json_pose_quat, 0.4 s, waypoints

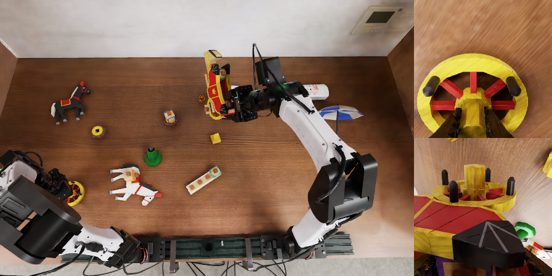R 409 -51 179, 26 63 -73, -86 -19 -47, 47. L 181 476 27, 0 0 -100, 80 60 0, 19. Camera 14 29 860, 39 -2 -92, -2 -100 1
{"right": {"position": [0.409, -0.051, 0.179], "rotation": [0.360, -0.769, 0.523, 0.076], "gripper": 0.047}, "left": {"position": [0.181, 0.476, 0.027], "rotation": [0.001, 0.445, 0.895, -0.001], "gripper": 0.019}}

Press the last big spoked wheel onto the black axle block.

{"right": {"position": [0.410, -0.053, 0.177], "rotation": [0.358, -0.769, 0.525, 0.072], "gripper": 0.001}, "left": {"position": [0.184, 0.474, 0.052], "rotation": [0.010, 0.447, 0.894, 0.025], "gripper": 0.000}}
